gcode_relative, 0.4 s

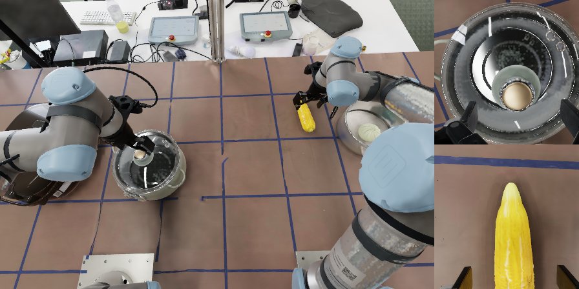R 668 -370 62, 0 1 -100, 6 -100 -1, 88. L 428 269 221, 0 0 -100, -23 -97 0, 88. Camera 182 -2 803, 40 3 -91, -2 -100 -4

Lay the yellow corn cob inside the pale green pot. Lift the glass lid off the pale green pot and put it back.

T1 G91 G1 X0.2 Y-0.2 Z-19.7 A0.0 B-0.2 C0.7 S87.6
T2 G91 G1 X0.4 Y-0.8 Z-19.6
